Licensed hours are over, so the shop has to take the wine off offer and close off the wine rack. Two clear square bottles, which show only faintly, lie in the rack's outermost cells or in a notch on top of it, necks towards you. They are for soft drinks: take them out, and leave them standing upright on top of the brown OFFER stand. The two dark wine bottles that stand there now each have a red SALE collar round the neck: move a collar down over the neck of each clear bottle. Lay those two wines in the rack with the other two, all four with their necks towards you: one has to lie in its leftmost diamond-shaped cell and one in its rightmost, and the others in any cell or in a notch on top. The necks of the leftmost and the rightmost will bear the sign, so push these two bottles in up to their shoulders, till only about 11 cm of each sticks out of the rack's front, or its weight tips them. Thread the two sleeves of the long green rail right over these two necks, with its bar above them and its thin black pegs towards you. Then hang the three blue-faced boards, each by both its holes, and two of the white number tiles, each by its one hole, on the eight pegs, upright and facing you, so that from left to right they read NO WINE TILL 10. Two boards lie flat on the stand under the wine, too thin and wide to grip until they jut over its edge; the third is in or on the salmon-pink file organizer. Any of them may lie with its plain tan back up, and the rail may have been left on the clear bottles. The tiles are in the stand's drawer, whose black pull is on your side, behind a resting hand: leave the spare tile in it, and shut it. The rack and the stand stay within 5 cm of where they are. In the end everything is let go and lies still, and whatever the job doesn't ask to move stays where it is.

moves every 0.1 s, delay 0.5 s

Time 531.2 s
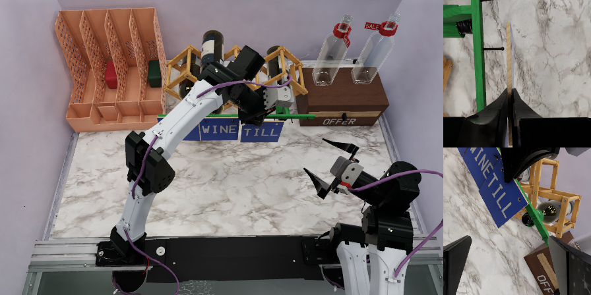C561 R560667340423508563547440565085 L533682373566575502500503400004

R502521503491502501500 L499504503499500501497
R502520503491502501500 L499505504
R503521503491502501500 L499505505
R503521504491502501500 L499503504
R503521504491502501500 L500499504
R502520503491502501500 L501496505
R502521503491502501500 L501496506
R502521503491502501500 L501495506
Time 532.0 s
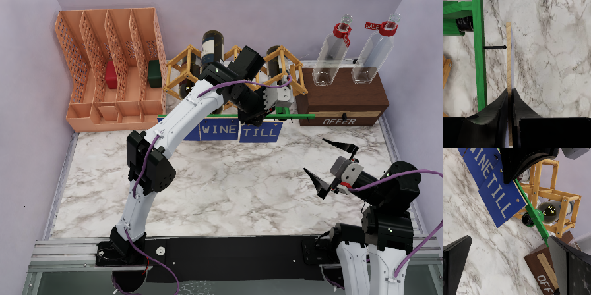C561 R560667340423508563547440565085 L533684374565576501501501400004

R503521504491502501500 L500495506
R503521504491502501500 L500495506
R503520504491503501500 L500495505
R503521503491502501500 L500495505
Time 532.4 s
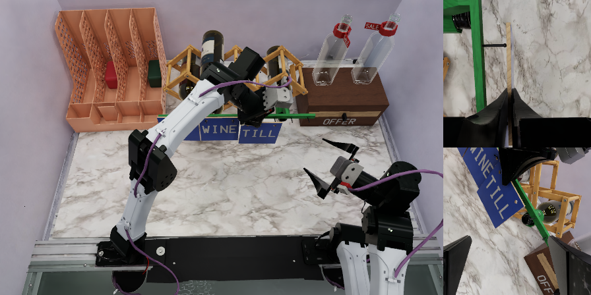C561 R560667340423508563547440565085 L533685374564577501501501400004

R503521503491502501500 L500495505
R503520504491502501500 L500495505
R502521503491502501500 L500495505
R502521503491502501500 L500495505
